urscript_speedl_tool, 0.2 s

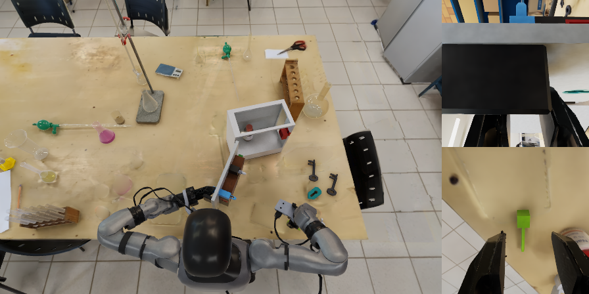R 278 971 146, -1 100 1, 58 -1 82, 39. L -38 815 231, 95 0 32, 0 100 0, 22. Camera 1024, -1 90 44, 100 1 0

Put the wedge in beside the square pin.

speedl(in_tool([0.004, 0.002, -0.002, 0.00, 0.00, 0.00]), a=5) # right
rq_move(129) # right
speedl(in_tool([0.000, 0.000, 0.000, 0.00, 0.00, 0.00]), a=5) # left
rq_move(224) # left
